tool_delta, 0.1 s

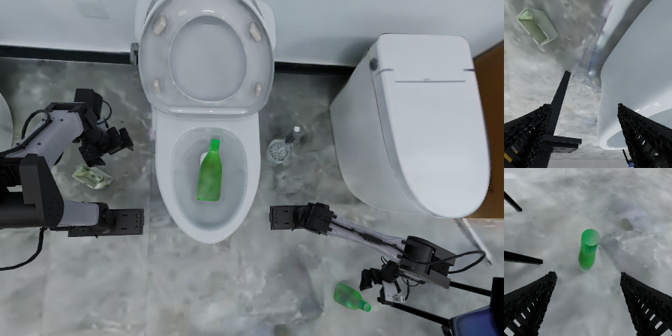R 655 1062 -278, -20 72 -67, -97 -6 23, 93. L -292 887 200, 15 98 -15, 85 -5 52, 94. Camera 1309, 15 97 19, 99 -16 0

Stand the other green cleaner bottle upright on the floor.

R494521451513492473501 L468555469506510508501
